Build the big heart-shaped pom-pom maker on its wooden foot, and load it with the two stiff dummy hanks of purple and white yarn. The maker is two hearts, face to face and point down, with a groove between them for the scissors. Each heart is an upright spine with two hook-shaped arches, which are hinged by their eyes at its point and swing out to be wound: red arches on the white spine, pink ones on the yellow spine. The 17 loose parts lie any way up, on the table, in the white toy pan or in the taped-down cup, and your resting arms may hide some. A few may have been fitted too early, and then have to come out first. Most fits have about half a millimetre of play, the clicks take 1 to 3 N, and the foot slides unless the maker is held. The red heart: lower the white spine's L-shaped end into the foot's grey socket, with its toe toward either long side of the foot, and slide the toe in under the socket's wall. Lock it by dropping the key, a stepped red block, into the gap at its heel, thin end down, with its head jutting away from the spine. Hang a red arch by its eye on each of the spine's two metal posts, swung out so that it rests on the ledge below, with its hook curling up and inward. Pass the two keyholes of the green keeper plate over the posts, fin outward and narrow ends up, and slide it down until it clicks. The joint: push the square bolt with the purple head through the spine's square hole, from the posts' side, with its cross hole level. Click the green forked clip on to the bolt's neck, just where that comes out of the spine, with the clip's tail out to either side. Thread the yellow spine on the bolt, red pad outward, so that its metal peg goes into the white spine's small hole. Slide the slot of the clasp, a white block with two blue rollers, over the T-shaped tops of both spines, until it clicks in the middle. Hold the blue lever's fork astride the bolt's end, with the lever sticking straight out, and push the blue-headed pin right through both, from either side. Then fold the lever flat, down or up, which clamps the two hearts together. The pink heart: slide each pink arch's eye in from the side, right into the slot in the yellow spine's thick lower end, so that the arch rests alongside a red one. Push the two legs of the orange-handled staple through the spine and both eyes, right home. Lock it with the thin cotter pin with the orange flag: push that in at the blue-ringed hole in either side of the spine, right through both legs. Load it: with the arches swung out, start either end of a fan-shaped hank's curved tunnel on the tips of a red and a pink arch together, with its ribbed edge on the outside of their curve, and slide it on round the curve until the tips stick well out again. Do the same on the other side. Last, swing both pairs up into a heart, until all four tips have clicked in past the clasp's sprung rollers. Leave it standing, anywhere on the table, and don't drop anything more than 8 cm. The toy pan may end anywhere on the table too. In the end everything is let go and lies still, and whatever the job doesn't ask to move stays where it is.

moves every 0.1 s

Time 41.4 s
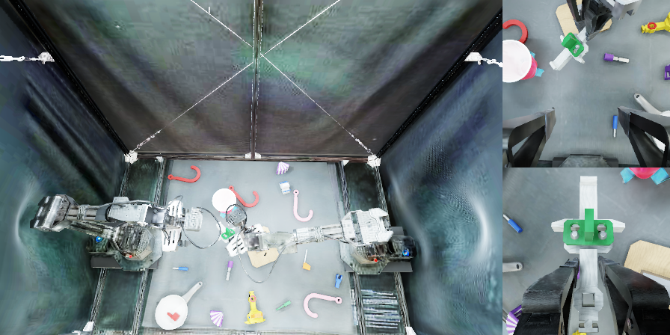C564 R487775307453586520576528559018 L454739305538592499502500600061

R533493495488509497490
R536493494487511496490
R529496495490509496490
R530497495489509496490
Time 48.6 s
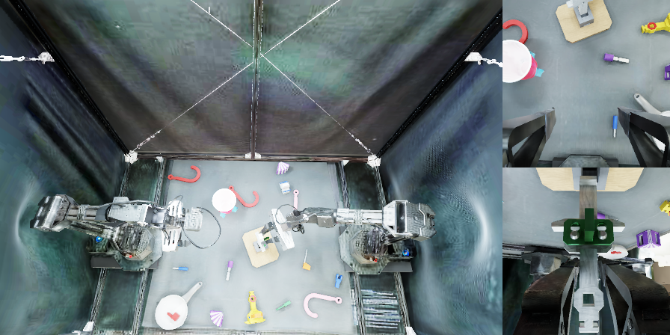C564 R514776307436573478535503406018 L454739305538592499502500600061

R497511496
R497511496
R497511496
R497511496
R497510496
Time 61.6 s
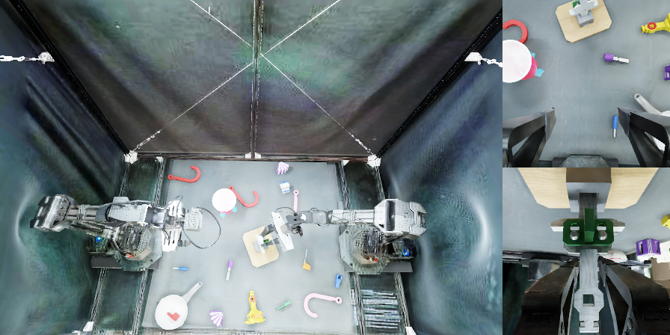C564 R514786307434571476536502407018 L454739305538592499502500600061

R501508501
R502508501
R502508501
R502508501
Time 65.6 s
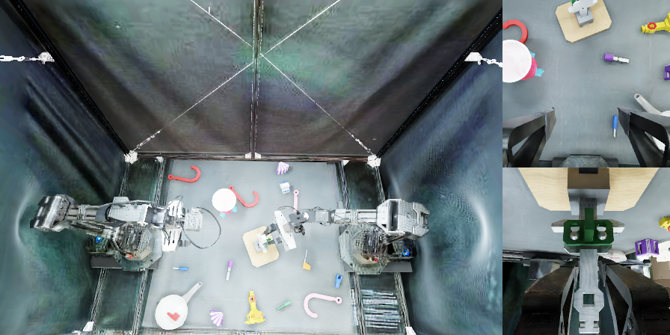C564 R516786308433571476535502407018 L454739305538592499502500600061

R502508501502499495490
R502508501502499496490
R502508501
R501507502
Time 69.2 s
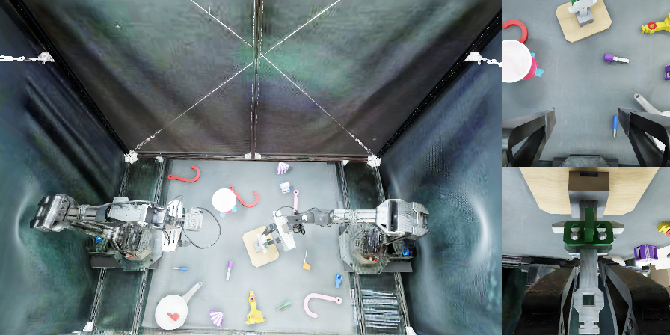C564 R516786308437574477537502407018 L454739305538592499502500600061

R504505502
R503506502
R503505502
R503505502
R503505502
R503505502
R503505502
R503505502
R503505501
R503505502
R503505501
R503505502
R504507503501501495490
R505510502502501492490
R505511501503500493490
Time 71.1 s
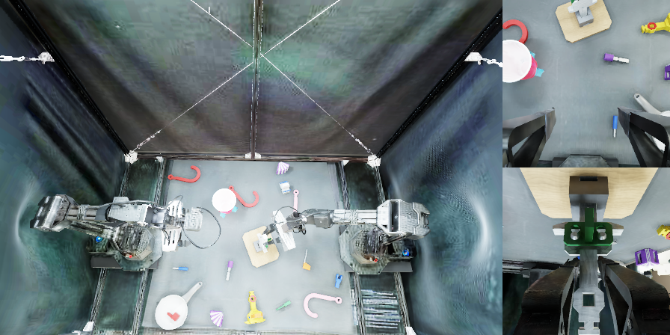C564 R517786308440577479536502407018 L454739305538592499502500600061

R503508503500500497490
R504508502500500497490
R503507502
R504508500500500497490
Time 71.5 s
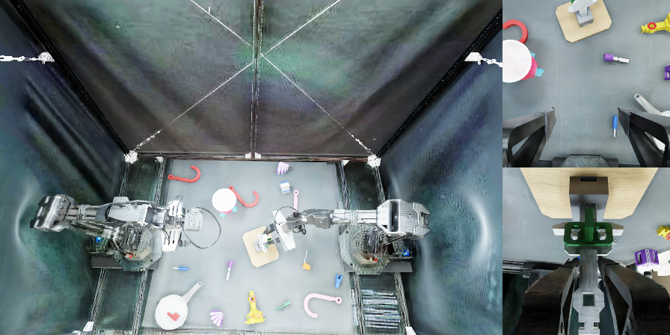C564 R517786308440577479536502407018 L454739305538592499502500600061

R504508499500500497490
R504509500
R504510499
R503511500
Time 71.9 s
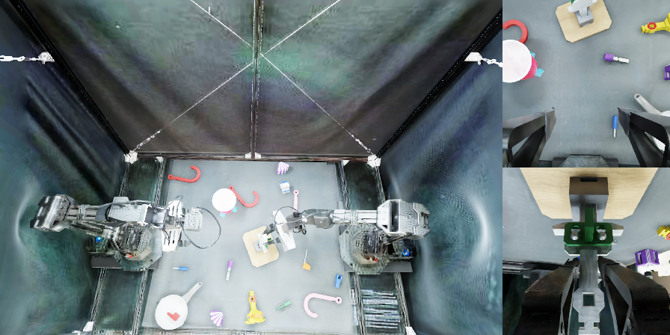C564 R517786308440577479536502407018 L454739305538592499502500600061

R503511501
R503510501
R503508501
R504509501
R504509501
R503510501
R503508501
R503508501
R504509501
R503509501
R504510501500500497490
R503509501
R503509501
R503508501
R503509501
R504509500
R503509501
R506509502
R508509503
R510509504
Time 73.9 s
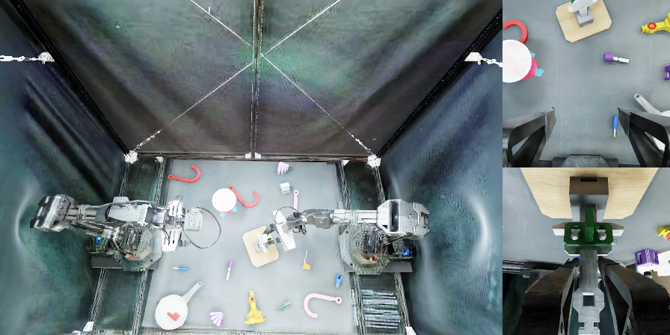C564 R517786308440577479536503407018 L454739305538592499502500600061

R511508505
R510509505
R508509504
R507508503
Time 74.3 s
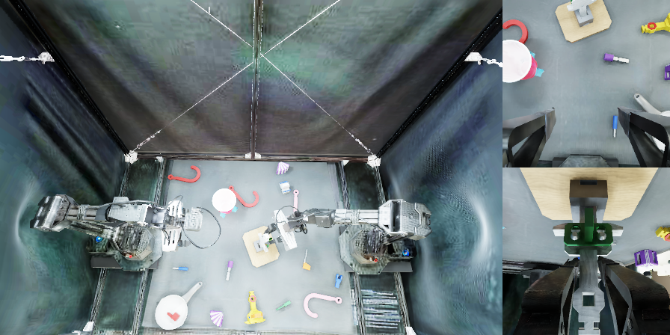C564 R518786309440577479536502407018 L454739305538592499502500600061

R506509503
R506509503
R506509503
R506509503
R506509503
R506509503
R506509503
R506509504
R506509503
R506509503
R505508503
R506509503
R503505501500500499490
R501502499
R500503500500500500520
R501504499500500499520
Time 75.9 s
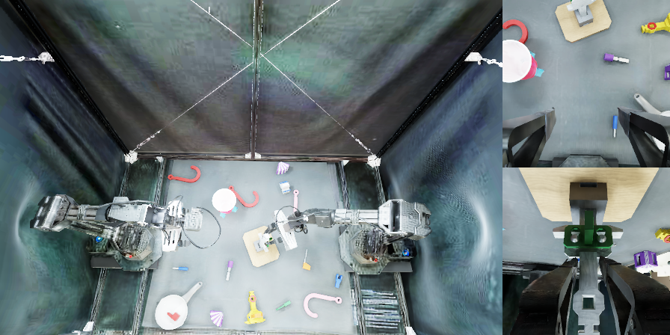C564 R519787309441578479536502407027 L454739305538592499502500600061

R500503499500500499516
R497497497
R497496497
R496495497
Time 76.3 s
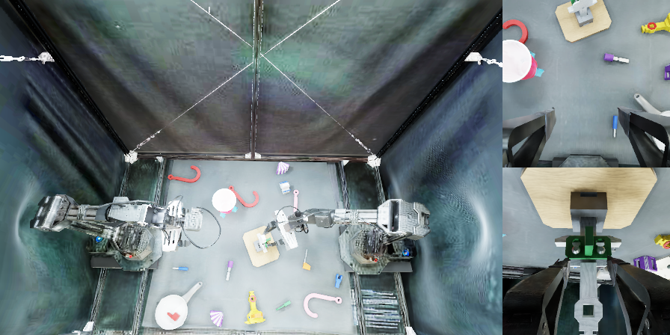C564 R520789309442579480536503407036 L454739305538592499502500600061

R496496497
R496495497
R496495497
R496495497
R496495497
R497496497
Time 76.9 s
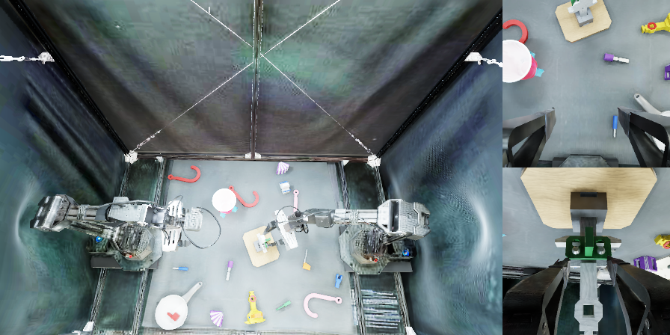C564 R520789309442579480536503407036 L454739305538592499502500600061

R497496497
R496495498
R496495498
R497496498
R497496498
R496495498
R497496498
R496495498
R497495498
R496495498
R497496498
R496495499
R497496498
R496495498
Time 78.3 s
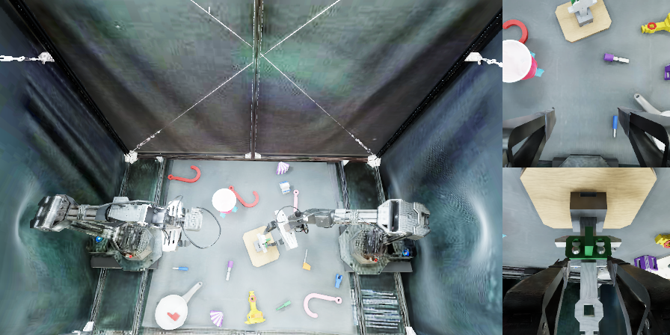C564 R520789309442579480536502407036 L454739305538592499502500600061

R496495498 L503509489500503501465
R497496497 L507519477499505502465
R497496498 L509526469500508503478
R497496498 L506519477500506502500
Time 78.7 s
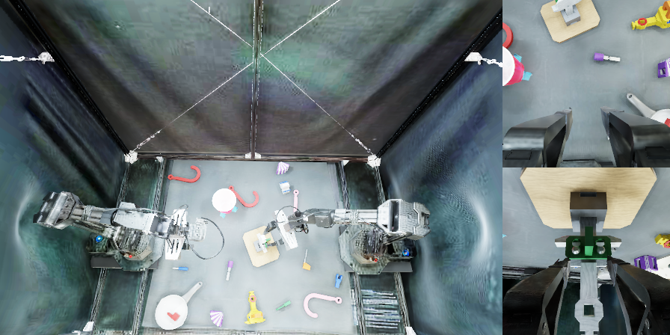C564 R520789309442579480536502407036 L457744297536593497508501600027

R497496498 L503519477500505502500
R497496498 L501523474500505502500
R496495498 L501526467500508502500
R497496498 L500519476501507502500
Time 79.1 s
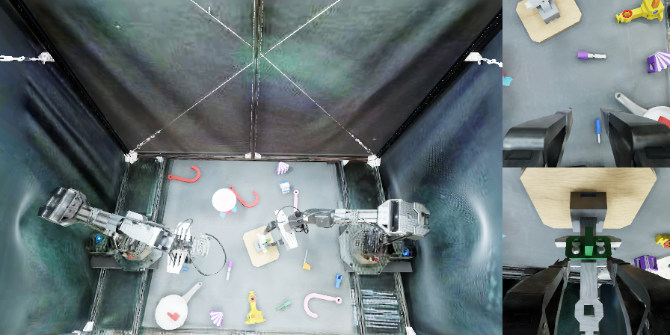C564 R520789309442579480536502407036 L458751288534594494515501599027

R496495498 L498519477501506502500
R497496498 L496523475501506502500
R497496498 L494527468501508502500
R497496497 L495519477501506501500
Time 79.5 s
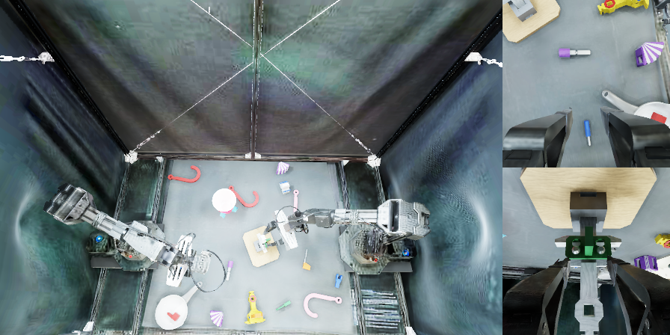C564 R520789309442579480536502407036 L457758279532595492522501598027

R497496498 L493519478501506502500
R497496498 L491522476501506502500
R496495498 L488526470501508502500
R496495498 L490518478501507501500
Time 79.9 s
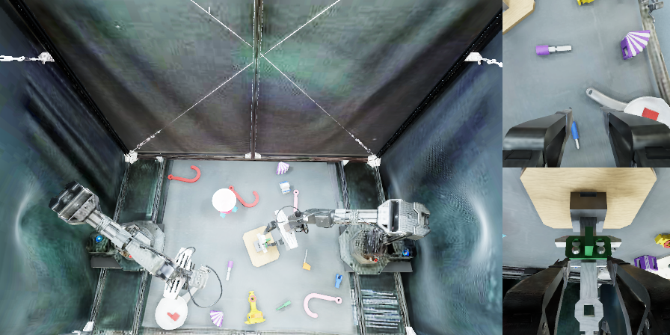C564 R520789309442579480536502407036 L454765270529595490529501596027

R496495498 L488518480501507501500
R496496498 L486522478501506501500
R497496498 L482526473501508502500
R497496498 L486518480501507501500
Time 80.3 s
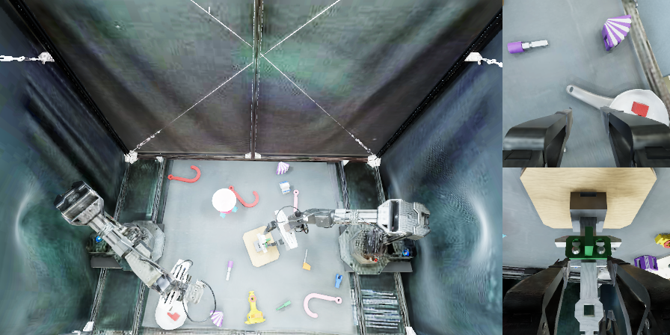C564 R520789309442579480536502407036 L449773262527596489536501593027

R497496498 L484518483501506501500
R496495498 L481522482501507501500
R497496498 L476525477502509501500
R497496498 L482518484501507501500
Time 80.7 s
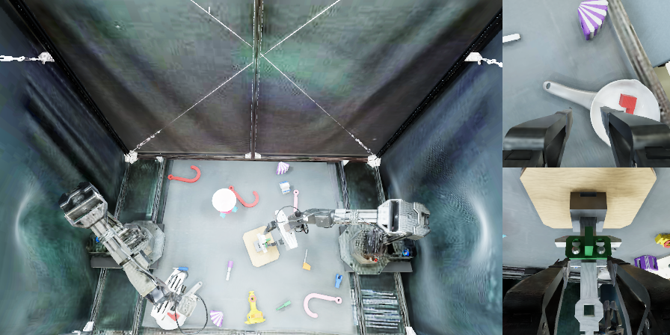C564 R520789309442579480535502407036 L443780255524596488544500590027

R496495498 L481518486501507501500
R496495498 L478521486502507501500
R497496499 L473523483502508501500
R497496499 L479517487501507501500
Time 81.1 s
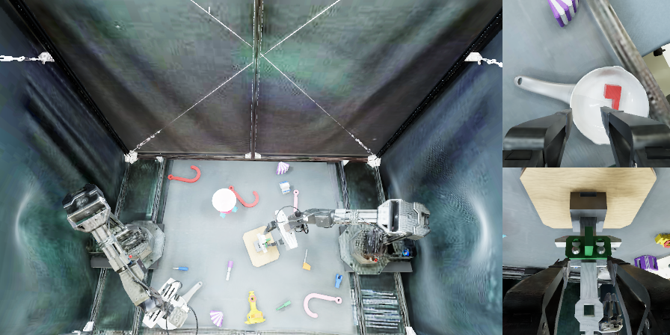C564 R520789309442579480535502407036 L436786249522597487551500586027

R497496498 L482515492501506501500
R497496498 L484514495501505501500
R497496498 L483514495501504501500
R497497498 L485511496501504500500
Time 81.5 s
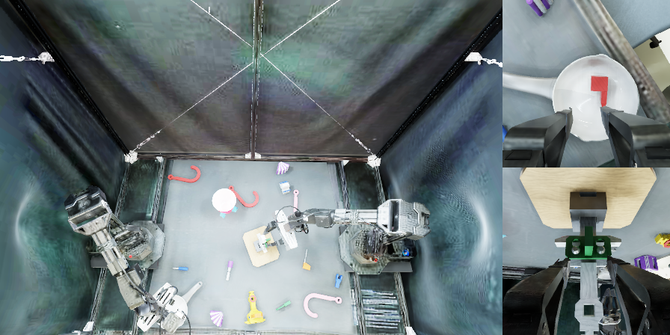C564 R520789309442579480535502407036 L431791247520597486555500583027

R497497498 L487509497501504500500
R497496498 L490507498501503500500
R497496498 L491506499
R497497498 L492506499501502500500
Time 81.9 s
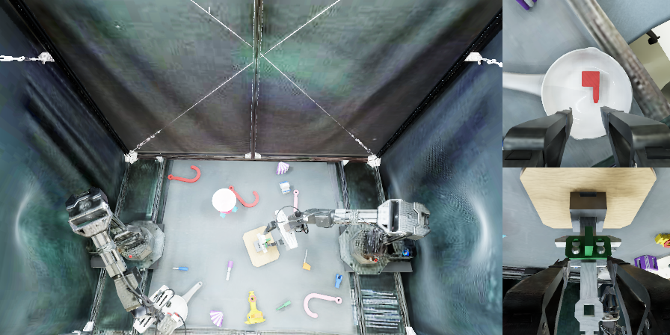C564 R520789309442579480535502407036 L428793245520597486558500582027

R497496498 L492507500501503500500
R497496498 L492506499
R497496498 L494504500
R497496498 L496502501
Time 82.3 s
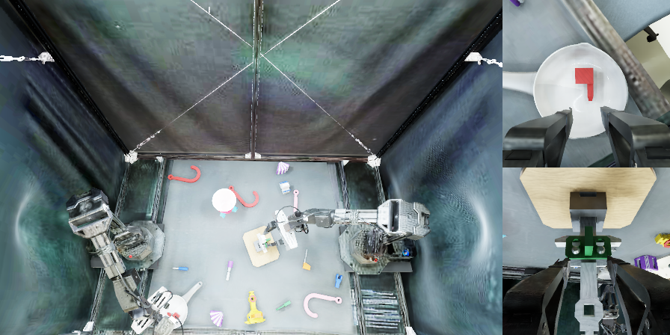C564 R520789309442579480535502407036 L426794245519597486559500581027

R497496498 L497502502
R496495498 L498502502
R497497498 L498501502
R497496498 L498501502
R497496498 L498501502
R497496498 L498501502
R497497498 L498501502
R496495498 L498501503
R497496498 L498501502
R497496498 L498501502
R497496498 L498501502
R497497498 L498501502
R497496498 L498501502
R497496498 L500510501
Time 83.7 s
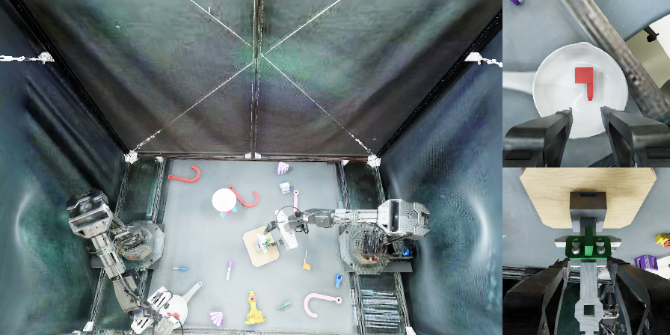C564 R520789309442579480535502407036 L426795244519597486559500581027

R497496498 L502519499
R497496498 L504523499
R497496498 L504522499
R498496499 L503518501
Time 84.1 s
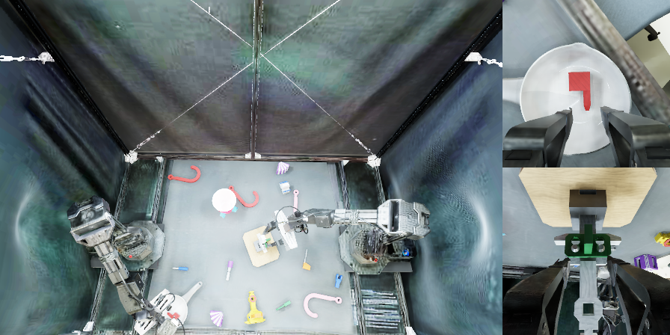C564 R519788309442579479536502407036 L427802243519597486560500580027

R498498499 L504514501
L504512503
L503511503
L503510503
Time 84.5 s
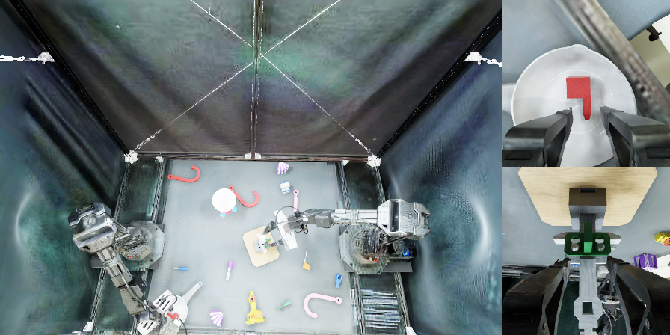C564 R519788309442578479536502407036 L428806242519597486560500580027

L502509503
L503509503
L503508503
L502505504
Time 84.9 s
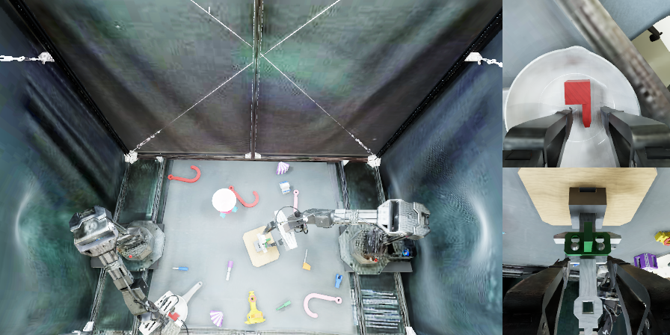C564 R519788309441578479536502407036 L429809242519597486560500580027

L501503505
L501501505
L500501504
L501500504
L501500504
L500500505
L500500505
L501500504
L501500504
L500500505
L500500505
L501500504
L500500505
L500500508
L501500507
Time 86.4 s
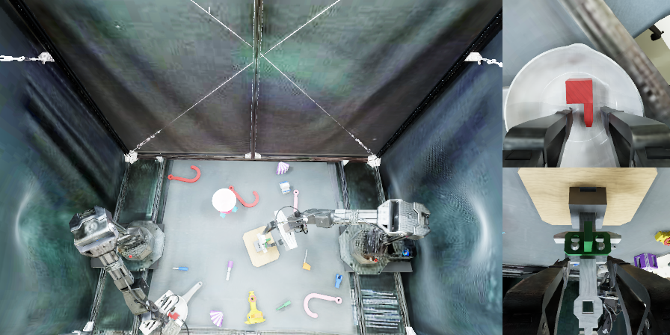C564 R519788309441578479536502407036 L428810242519597486560499580027

L501499505
L501499504
L501498504
L501499504
L501498504
L501498504
L501498503
L501498504
L501498503
L501498504
L501498504
L501498504
L501498503500500500474
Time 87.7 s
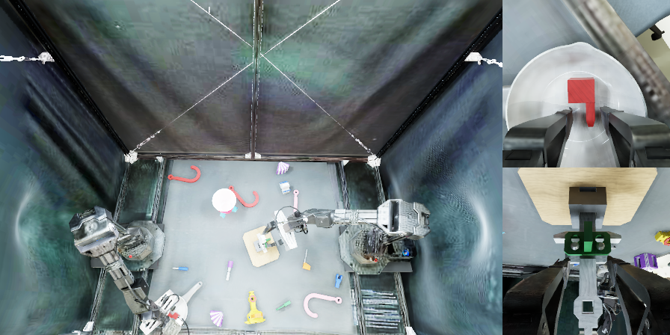C564 R519788309441578479536502407036 L429810243519597487560499580020

L501498504500500500474
L501499503500500500488
L500499503500500500493
L501498502500500500493
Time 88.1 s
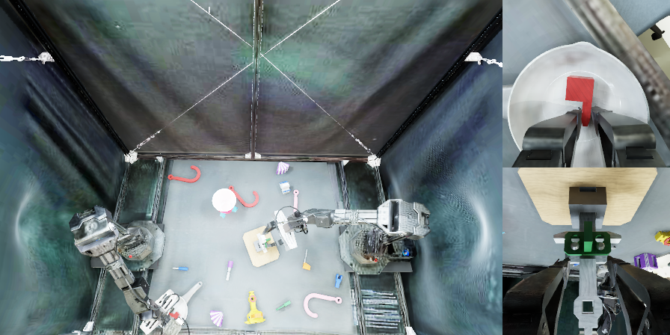C564 R519788309441578479536502407036 L429810243519597487560499580008

L500498501500500500493
L500499502
L500499502
L501498501
L500499502
L500499502
L500499502
L501499502
L500499502
L500499502
L500499502
L500499502
L500499502
L500499502
L500499502
L501498501
L501498501
L501498501
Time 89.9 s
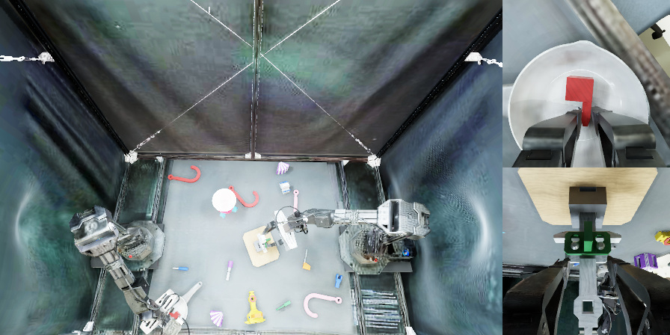C564 R519788309441578479536502407036 L429810243519597487560499580008

L501498500
hold
R509488503 L501483501
R518476507 L501467501
R520463508499499501500 L509456498498498498493
R518457510498499502500 L516455496497497497493
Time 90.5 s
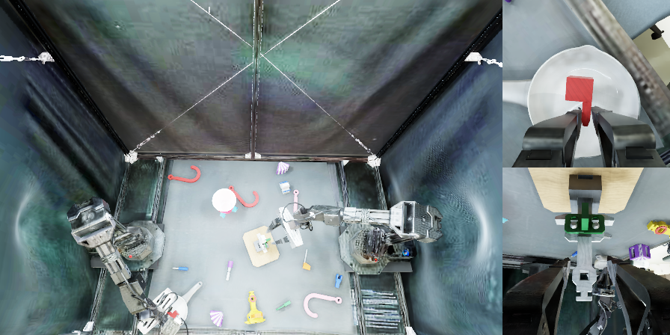C564 R523777310440577478538502407036 L429800244519597488559499581008

R513450506499497503500 L533456496496493494493
R509443504500495504500 L547457496495490491493
R508440502503493504500 L554456499494489489493
R509440501506491504500 L556456502495488489493
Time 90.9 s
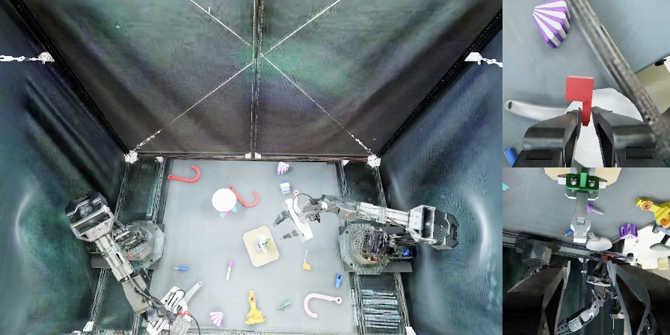C564 R527757310438574474546506411036 L444787244530595486550497587008

R508441498509489505500 L555454506495488488493
R507442496511488506500 L554453510495488488493
R505446494512488506500 L552452515496488488493
R503451493514487507500 L551451519496487488493
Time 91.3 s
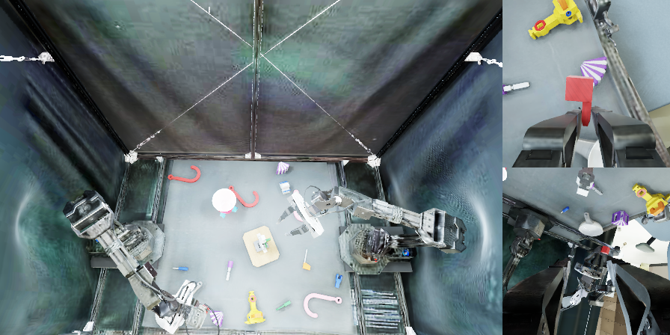C564 R530736308436573474557522421036 L462773248543589488537495593008

R501455489515486508500 L548450523497487488493
R499458489515486508500 L546448526497487487493
R497462488515486508500 L543448529497486487493
R495465488515487508500 L541447532497486487493
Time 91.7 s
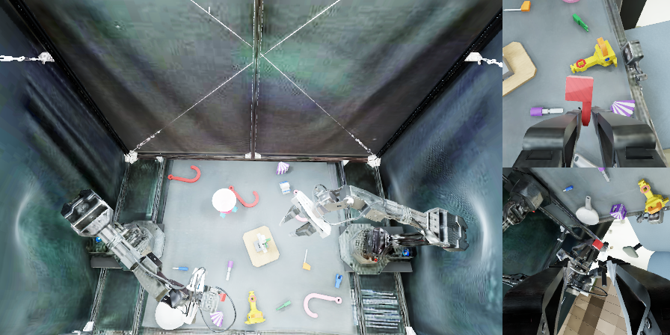C564 R530721304433570476566542437036 L477758257556583494521493598008

R494473488512489507500 L534453531498488489493
R493478490510490506500 L528457529498490490493
R492482491510491506500 L523461526498491491493
R492490494507494503500 L516471518499493493493
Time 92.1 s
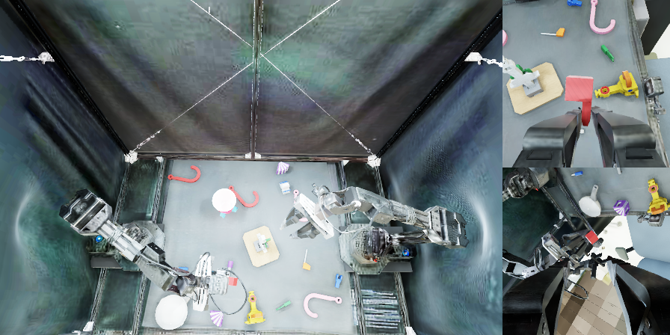C564 R529712300430567477568554451036 L486746267563577500508493599008

R490492493506494504500 L514471519499493493493
R489490493507493504500 L515467522499492493493
R488488491509492506500 L517462528499491491493
R490493493506494504500 L513470521499493493493
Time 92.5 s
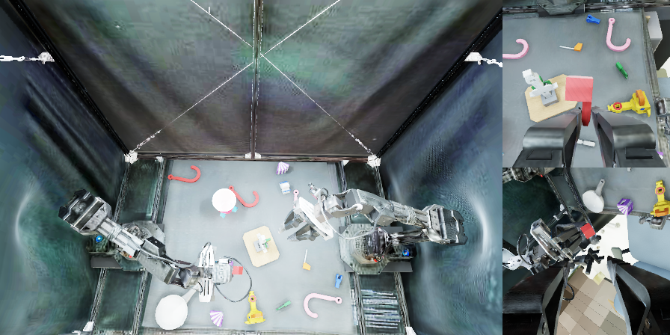C564 R527708296428565476568562462036 L491739274568573506499493600008

R486491490508492506500 L507481511499496495493
R481490486511490508500 L503488504499499497493
R475491479513488510500 L502490501
R473494477513487511500 L502490501
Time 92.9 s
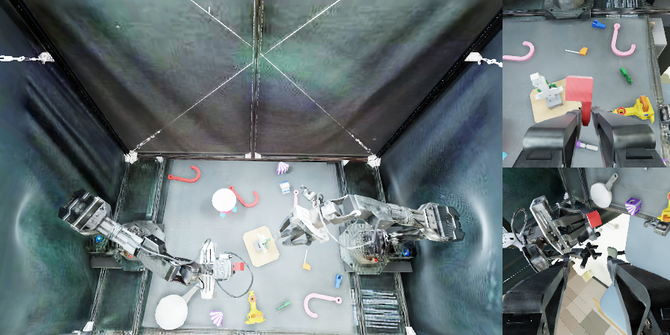C564 R522704290424560475565573479036 L491737276568573507497493600008

R469502476512487511500 L502489502
R466509476511488511500 L502490501
R473510483508492507500 L502490502
R475522486507495504500 L502490502
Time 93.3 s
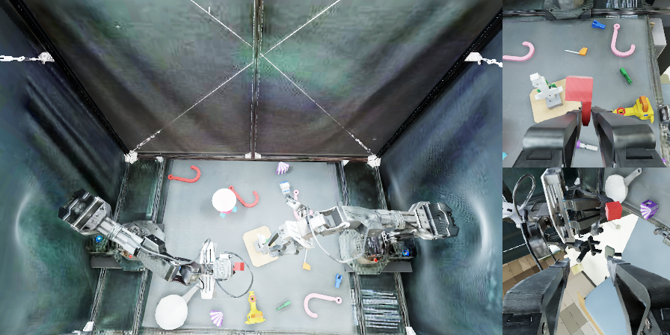C564 R513705283420553472557582496036 L491737276568573507497493600008

R475531488506495504500 L502490502
R475535488506495504500 L502490501
R482526493504497502500 L502491501
R487524496 L502490501
